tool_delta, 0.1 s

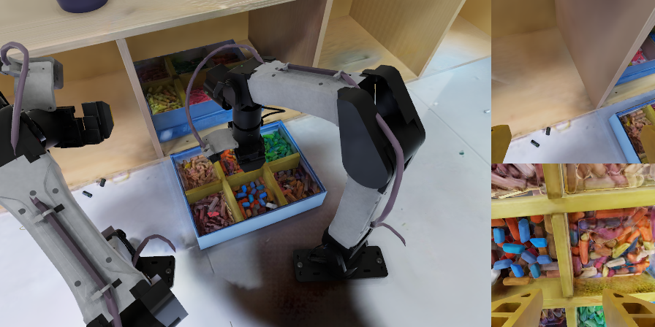R 5 599 438, -2 100 3, -32 -4 95, 43. L -296 401 381, -2 56 83, 100 -4 6, 94. Camera 710, 1 82 58, 100 -1 0

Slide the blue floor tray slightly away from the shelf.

R504492542506498493501 L500500500500500500500
